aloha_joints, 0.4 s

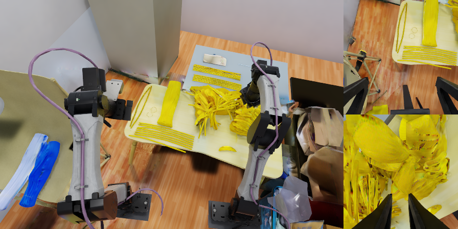R joints -6 138 135 -84 4 49, 476 -290 134, 6 -8 -99, -82 -58 -1, 22. L joints 12 73 90 -78 7 12, 274 267 316, 49 -2 -87, -4 -100 0, 90. Camera -84 42 919, 51 3 -86, 10 -100 2
[0.206, 1.281, 1.572, -1.368, 0.118, 0.211, 1.00, -0.098, 2.404, 2.364, -1.459, 0.075, 0.855, 0.24]

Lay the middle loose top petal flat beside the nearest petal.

[0.206, 1.281, 1.572, -1.368, 0.118, 0.211, 1.00, -0.098, 2.409, 2.364, -1.465, 0.082, 0.857, 0.24]
